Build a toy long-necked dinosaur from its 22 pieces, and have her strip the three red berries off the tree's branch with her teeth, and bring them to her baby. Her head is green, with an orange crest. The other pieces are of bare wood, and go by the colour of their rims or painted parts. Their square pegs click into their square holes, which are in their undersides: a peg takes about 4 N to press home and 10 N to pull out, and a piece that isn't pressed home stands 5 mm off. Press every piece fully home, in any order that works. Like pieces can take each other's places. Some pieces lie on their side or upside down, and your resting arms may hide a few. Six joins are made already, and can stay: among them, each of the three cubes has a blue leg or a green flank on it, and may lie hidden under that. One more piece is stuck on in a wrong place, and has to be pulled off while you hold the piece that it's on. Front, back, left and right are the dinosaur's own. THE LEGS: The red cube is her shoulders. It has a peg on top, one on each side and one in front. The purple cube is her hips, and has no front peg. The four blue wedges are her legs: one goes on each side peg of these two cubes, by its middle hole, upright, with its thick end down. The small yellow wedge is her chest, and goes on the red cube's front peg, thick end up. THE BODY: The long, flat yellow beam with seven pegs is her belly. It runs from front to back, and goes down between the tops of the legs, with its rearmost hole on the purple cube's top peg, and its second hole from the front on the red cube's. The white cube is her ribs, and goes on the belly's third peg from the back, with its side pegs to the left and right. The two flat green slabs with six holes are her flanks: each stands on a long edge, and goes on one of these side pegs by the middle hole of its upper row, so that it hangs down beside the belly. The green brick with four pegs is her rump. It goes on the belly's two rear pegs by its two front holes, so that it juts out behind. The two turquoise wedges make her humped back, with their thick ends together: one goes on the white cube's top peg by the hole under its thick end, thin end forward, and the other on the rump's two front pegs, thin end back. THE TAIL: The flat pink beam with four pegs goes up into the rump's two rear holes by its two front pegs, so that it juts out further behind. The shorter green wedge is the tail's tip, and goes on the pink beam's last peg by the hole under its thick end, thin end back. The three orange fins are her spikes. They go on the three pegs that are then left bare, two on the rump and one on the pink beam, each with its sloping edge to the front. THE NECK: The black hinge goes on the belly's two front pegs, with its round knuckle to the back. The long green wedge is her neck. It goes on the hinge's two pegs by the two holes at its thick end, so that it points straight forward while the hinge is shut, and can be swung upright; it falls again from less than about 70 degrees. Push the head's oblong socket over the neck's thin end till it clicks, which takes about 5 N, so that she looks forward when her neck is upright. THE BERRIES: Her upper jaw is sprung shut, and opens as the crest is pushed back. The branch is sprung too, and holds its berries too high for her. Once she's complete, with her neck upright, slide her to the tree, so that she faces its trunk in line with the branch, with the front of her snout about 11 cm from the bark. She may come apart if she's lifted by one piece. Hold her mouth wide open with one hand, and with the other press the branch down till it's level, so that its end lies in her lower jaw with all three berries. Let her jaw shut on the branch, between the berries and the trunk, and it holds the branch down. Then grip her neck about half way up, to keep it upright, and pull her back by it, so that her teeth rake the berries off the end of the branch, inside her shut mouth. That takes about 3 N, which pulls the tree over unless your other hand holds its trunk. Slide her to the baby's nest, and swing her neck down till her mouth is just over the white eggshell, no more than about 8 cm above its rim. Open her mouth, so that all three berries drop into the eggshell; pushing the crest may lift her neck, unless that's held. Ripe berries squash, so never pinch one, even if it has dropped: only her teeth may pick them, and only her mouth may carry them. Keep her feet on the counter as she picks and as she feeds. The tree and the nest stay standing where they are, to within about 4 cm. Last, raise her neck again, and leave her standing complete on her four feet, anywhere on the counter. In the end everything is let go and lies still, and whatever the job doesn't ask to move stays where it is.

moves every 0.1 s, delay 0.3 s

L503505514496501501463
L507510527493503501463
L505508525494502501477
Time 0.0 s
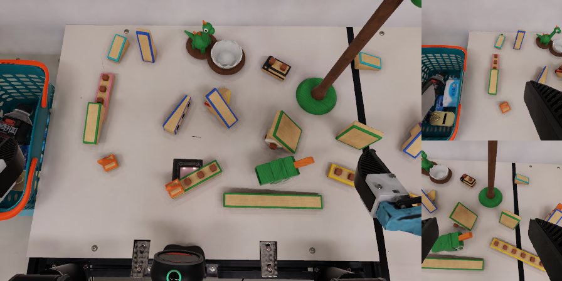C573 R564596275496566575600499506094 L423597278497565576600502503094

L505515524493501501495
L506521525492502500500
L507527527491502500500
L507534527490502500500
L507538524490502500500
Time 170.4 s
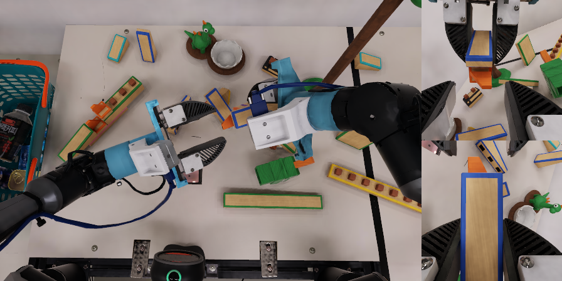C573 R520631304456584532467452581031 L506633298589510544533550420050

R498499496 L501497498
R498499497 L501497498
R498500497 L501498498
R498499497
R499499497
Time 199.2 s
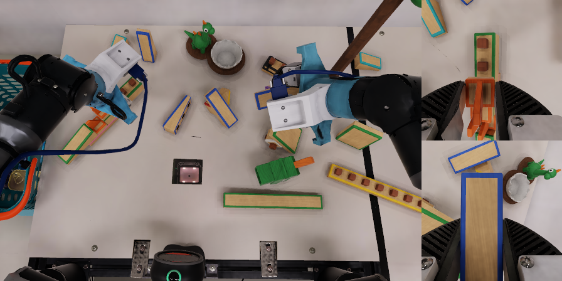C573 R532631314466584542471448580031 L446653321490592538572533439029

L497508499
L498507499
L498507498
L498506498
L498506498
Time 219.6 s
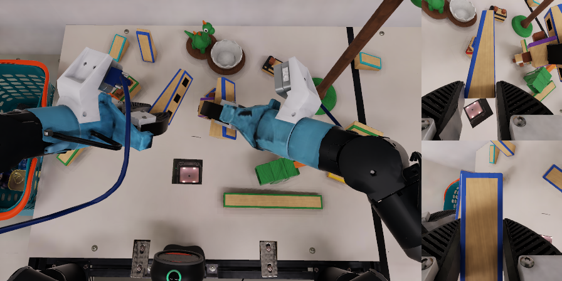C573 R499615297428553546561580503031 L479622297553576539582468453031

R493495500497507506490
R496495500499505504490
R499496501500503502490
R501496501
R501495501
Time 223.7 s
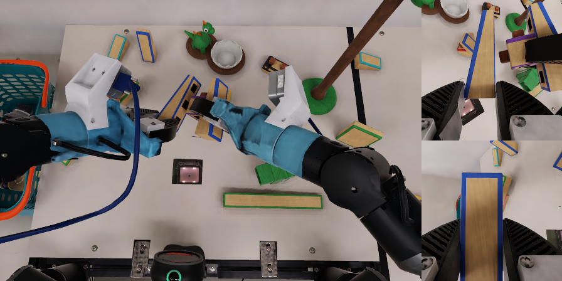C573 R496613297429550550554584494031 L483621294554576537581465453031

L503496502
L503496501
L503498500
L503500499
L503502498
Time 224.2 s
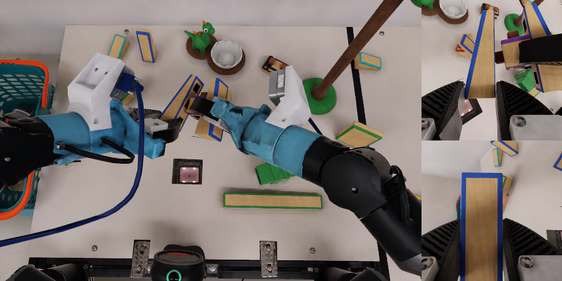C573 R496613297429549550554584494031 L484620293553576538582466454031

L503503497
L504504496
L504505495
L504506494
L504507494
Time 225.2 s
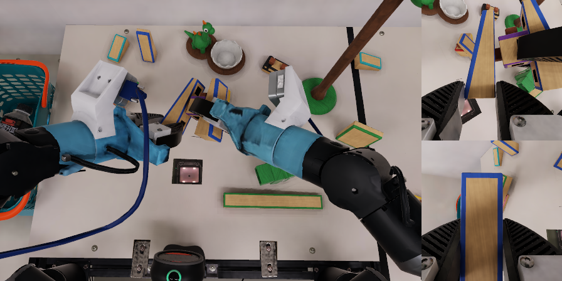C573 R496613297429549550554584494031 L485621292553575540583466455031

L502506495
L503505494497500498490
L504505493495498496490
L505504494492496493490
L506502494490494491490
L506501495489494490490
L505500496489493490490
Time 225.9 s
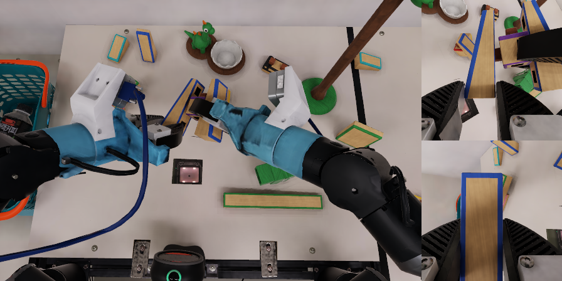C573 R496613297429550550554584494031 L485621292554574540583462459031

L506497497493496494490
R500502499 L508496498496498496490
R500504499 L509494497498501497490
R500507500498500499490 L511492495499503497490
R499509499 L512490494500504497490
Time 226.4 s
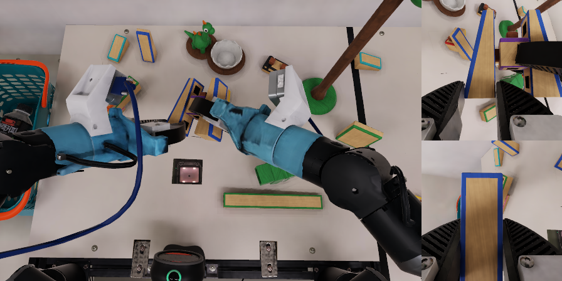C573 R496613297429549550554584494031 L487620291559572537581449471031

R498512498497499498490 L514488493501504496490
R498514498497499498490 L514487492501504496490
R498515497496498497490 L514486492502504496490
R498515497497498497490 L513487493501503496490
R498515497497498497490 L513487493501503496490
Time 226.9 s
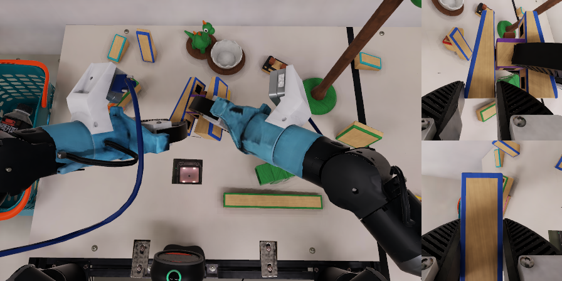C573 R496613297429549551553584494031 L488619291560572536580448471031

R498515497497498497490 L513487493501503495490
R498515497497498497490 L513487493501503495490
R498515497497499497490 L513487493500503495490
R498515497497498497490 L513487493500503495490
R499510498498499498490 L510492495500502496490
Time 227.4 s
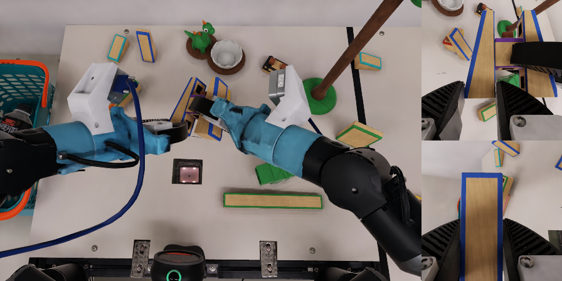C573 R496613297429549550553584494031 L488619291559572536581449470031

R500507499 L507495496500501497490
R500505499499499499490 L506498497499501498490
R501503499 L504500498
R501502499500499499490 L504500498499501499490
R500502498 L502502499
R500502498 L500503500
R501501499 L498505501499500500490
L497506501
L497505501
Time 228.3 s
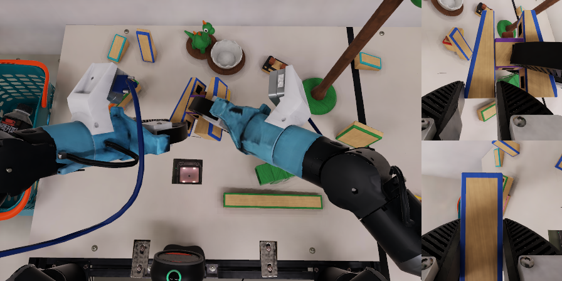C573 R496613297429549550553584494031 L488619291560572536580448470031

L498505501
L498504501
L498504501
L498504501
L498504501
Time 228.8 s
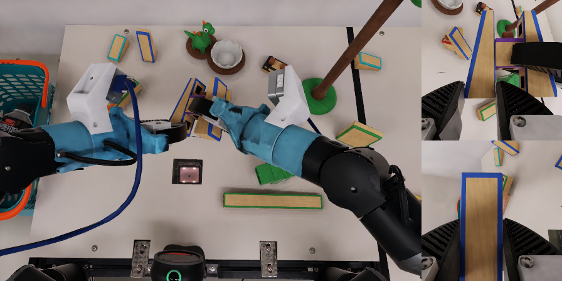C573 R496613297429549550553584494031 L487619291560572536580447471031

L497504501
L498504501
L498504501
L498504501
L498504501
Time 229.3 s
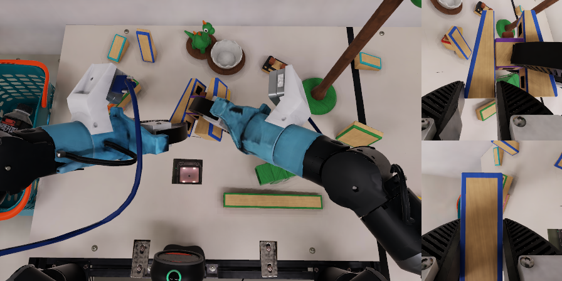C573 R496613297428550549554584494032 L488620291560572535580447470031

L498504501
L498504501
L498503501
L498503501
L498503501
L498503501
L498503501
R499500499501501500519 L499503501
R499500499501501500519 L499504500
R508493493500501501515 L499503500
R516486487 L500502501
R523479480498501503500
R528478477498502502500
R525481478497502502500
R526491493494507501509
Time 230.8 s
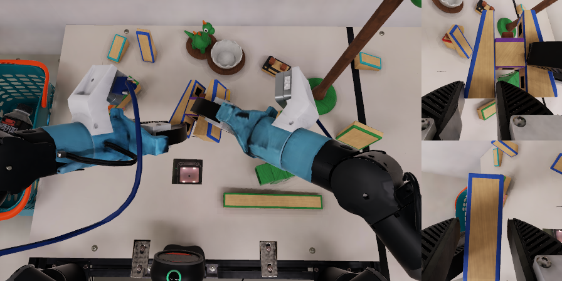C573 R500610294429549550556583497048 L487620290560572535580448471031

R529499508490512501509
R534505517488517500505
R537507519488519500500
R529508515489516500500
R530511513489516500500
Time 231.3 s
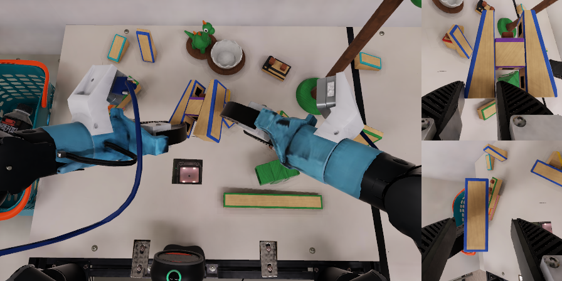C573 R513607293435554553558581488056 L487620290560572535580448471031

R532513512488517500500
R528511511489515500500
R530512509489516500500
R534514508488518500500
R529512506490516500500
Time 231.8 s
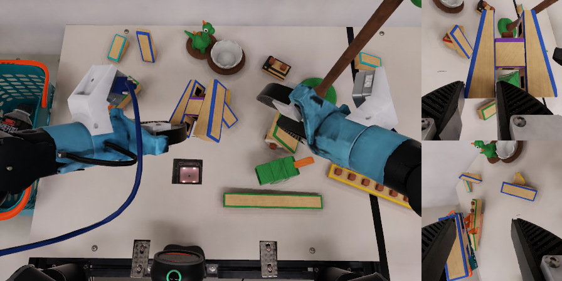C573 R527611298449564558557575467057 L487620291560572535580448471031

R530514505490517500500
R533516504489518500500
R528514503490516501500
R530515501490517500500
R533516499490518500500
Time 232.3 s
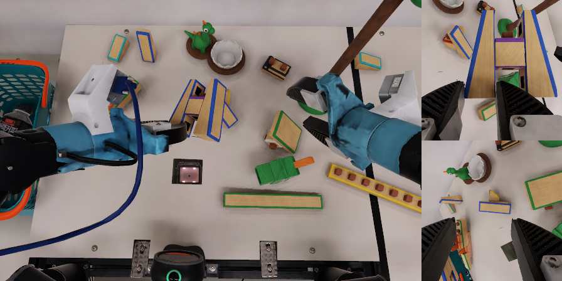C573 R541617300466574558552566446057 L487621291560572535580448471031

R528514499491516500500
R530516497490517500500
R533519495489519500500
R528516496491517500500
R529518493491517499500
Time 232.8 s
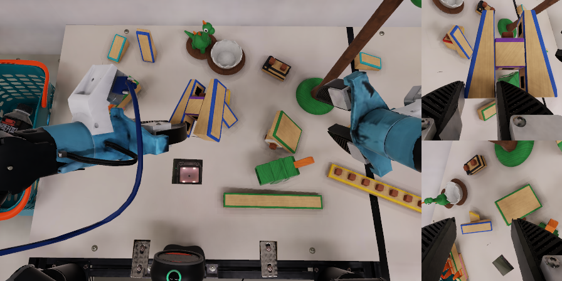C573 R553622300478581554544558432057 L487621291560572535580448471031

R532521491490518499500
R528520491490517500500
R529522488490518500500
R531523486489519499500
R527521487490517499500
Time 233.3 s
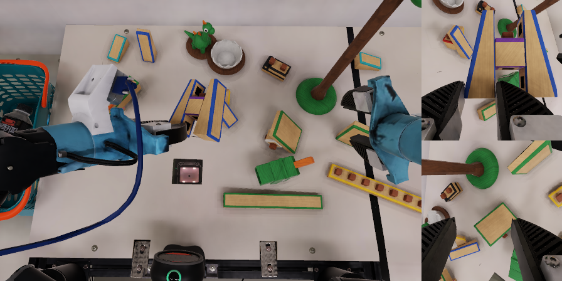C573 R566629298492588548532548418057 L487621291560572535580448471031

R528522485490518499500
R529524483490519499500
R525522484491518500500
R526523482490518499500
R528524480490519499500
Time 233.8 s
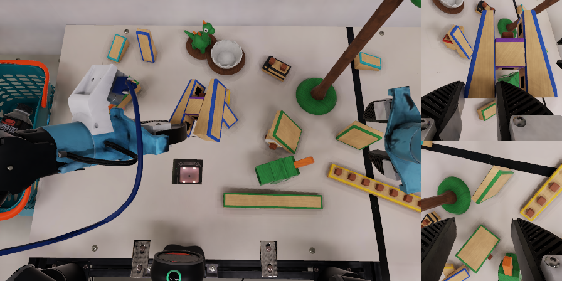C573 R578636293505593537518536408057 L487621291560572535580448471031

R525522481491518499500
R525522479491518499500
R526524477490519498500
R523522479491517499500
R524523477490518499500
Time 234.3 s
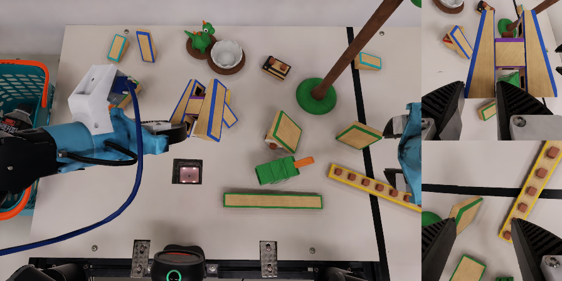C573 R591644285515596522499523403057 L487621291560572535580448471031

R523523476490518498500
R522522476491517498500
R514516484494514499500
R511514486496512499500
R510513488496511499500
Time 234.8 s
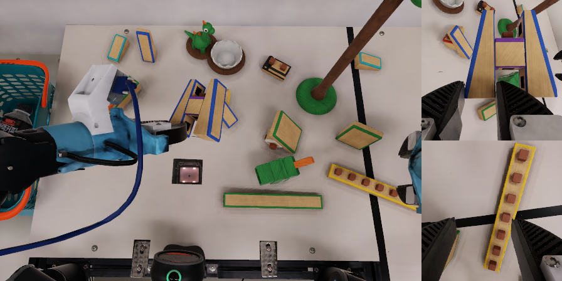C573 R600652277521597507483511402057 L487621291560572535580448471031

R510513488496511499500
R509512490497510499500
R507510492498509499500
R506509493499508500500
R505508494499508500500
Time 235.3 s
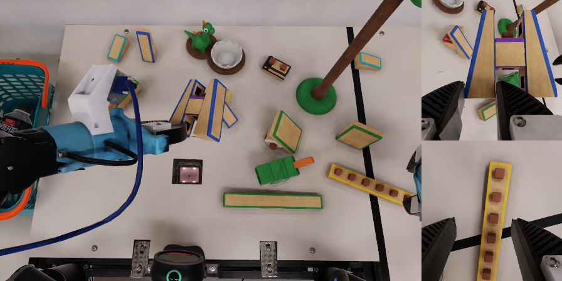C573 R604656272523597498475504403057 L487621291560572535580448471031

R505509494499508499500
R504509495498508499500
R504508496499507499500
R502506498500506500500
R501504499501506500500
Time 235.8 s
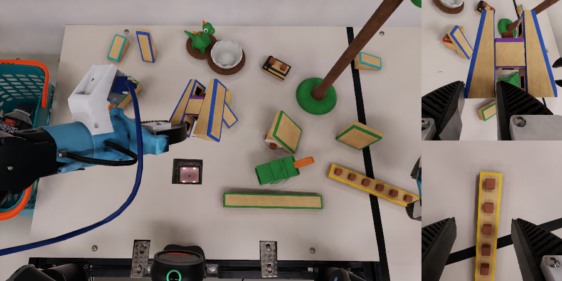C573 R607658270523597494470501405057 L487621291560572535580448471031

R500504499501505500500
R499504500501505500500
R499504500501505500500
R499504500501505500500
R499504500501504500500
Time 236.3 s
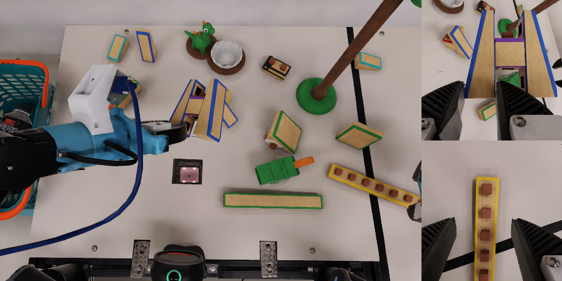C573 R608658269523597493469501405057 L487621291560572535580448471031

R499504500501504500500
R499504500501505500500
R498503500501505500500
R498503500501505500500
R499504500501505500500
R499504501501504500500
R501512499501505500500
R502519498500505499500
R503523498500505499500
R503521498501505499500
R502515499501505499500
R502512499501505500500
R502512499501505500500
R501512499501505500500
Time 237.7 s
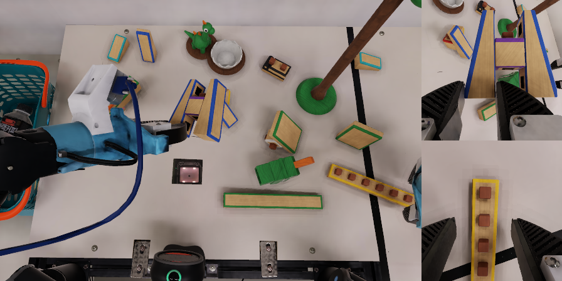C573 R609665268524597493469500405057 L487621291560572535580448471031

R501513499501505500500
R501512499501504500500
R501511499501505499500
R500508499501505499500
R500506499501505500500
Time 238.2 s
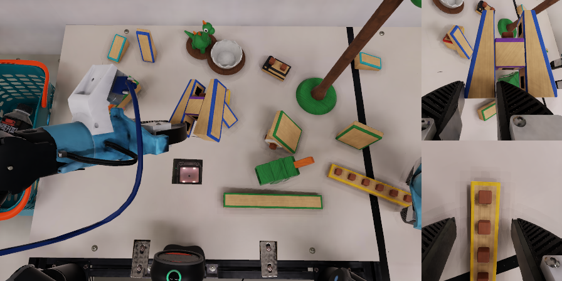C573 R610668268523597492468500405057 L487621291560572535580448471031

R499505500501504500460
R499504500501504500460
R498504500501505500460
R498504499501505500470
R498504499501505500470
